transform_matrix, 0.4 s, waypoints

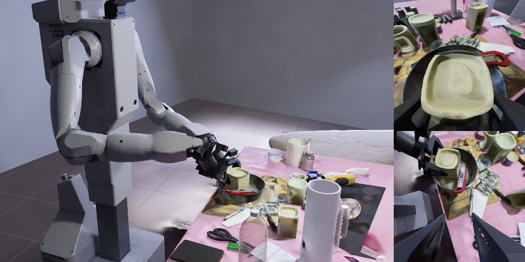R 635 -178 164, 18 56 -81, 95 -31 -1, 55. L 643 30 62, 73 -36 -58, -44 -90 0, 83. Base. Camera 1107 -1565 895, -35 87 -34, 93 38 0
right matrix: 0.256 0.950 0.178 0.635 0.766 -0.311 0.562 -0.178 0.589 -0.008 -0.808 0.164; gripper: 0.055
left matrix: 0.520 -0.438 0.733 0.643 -0.249 -0.899 -0.360 0.030 0.817 0.005 -0.577 0.062; gripper: 0.083
base: 0.000 0.000 0.000

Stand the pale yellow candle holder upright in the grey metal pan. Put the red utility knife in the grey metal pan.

right matrix: 0.256 0.950 0.177 0.635 0.766 -0.311 0.562 -0.178 0.589 -0.008 -0.808 0.164
left matrix: 0.519 -0.443 0.731 0.643 -0.250 -0.897 -0.365 0.029 0.817 0.007 -0.576 0.062; gripper: 0.090
